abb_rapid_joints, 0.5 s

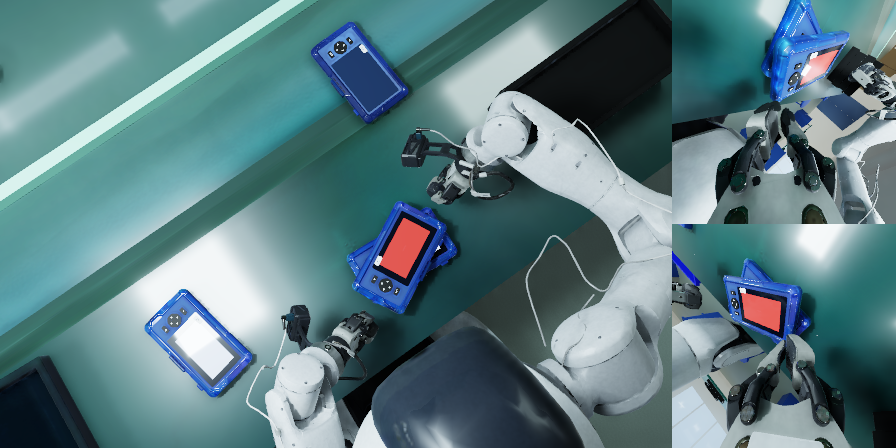R joints -63 -30 63 -95 2 -14 84, 340 -267 114, -9 56 -82, 46 -71 -53, 0. L joints 101 -86 -68 -125 41 53 -74, 226 -16 111, 10 -69 -72, 51 -59 63, 0. Camera 262 29 1445, 11 -8 -99, -57 -82 0
T_ROB_R: MoveAbsJ [-63.3,-30.2,63.4,-95.0,2.0,-13.5,83.6], vmax, fine, tool0;
T_ROB_R: g_MoveTo 0.0;
T_ROB_L: MoveAbsJ [101.2,-86.0,-68.1,-124.6,41.0,53.3,-74.4], vmax, fine, tool0;
T_ROB_L: g_MoveTo 0.0;

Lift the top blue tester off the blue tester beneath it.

T_ROB_R: MoveAbsJ [-58.3,-27.7,55.8,-93.2,5.4,-14.8,81.9], vmax, fine, tool0;
T_ROB_L: MoveAbsJ [103.1,-88.0,-68.1,-123.4,39.8,52.9,-73.5], vmax, fine, tool0;
